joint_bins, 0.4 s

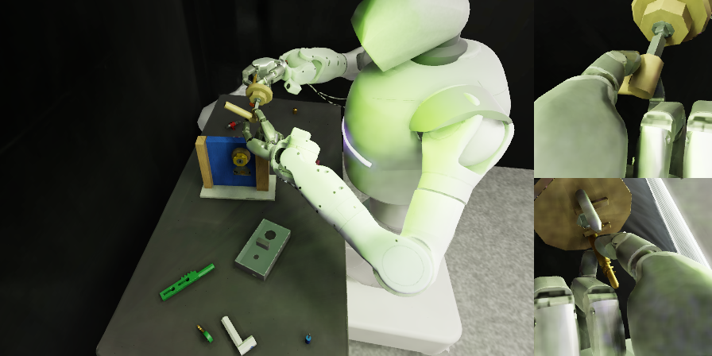R joints 22 -52 68 122 -49 -7 -12, 445 -95 370, 21 98 -2, -95 21 24, 6, tips -45 -84 193, -43 -96 192, -29 -73 101, -9 -76 96, 11 -84 87. L joints 37 -46 46 117 6 -22 -17, 440 -6 328, 22 -87 44, 42 -32 -85, 19, tips -43 83 193, -44 111 194, -23 80 98, -2 81 92, 15 86 84. Camera 364 727 826, 4 -70 -72, -100 -5 0

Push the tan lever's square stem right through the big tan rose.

130 130 126 128 126 127 127 0 128 128 128 128 128 128 128 128 128 128 128 128 128 128 128 128 128 128 128 128 128 128 0 128 128 128 128 128 128 128 128 128 128 128 128 128 128 128
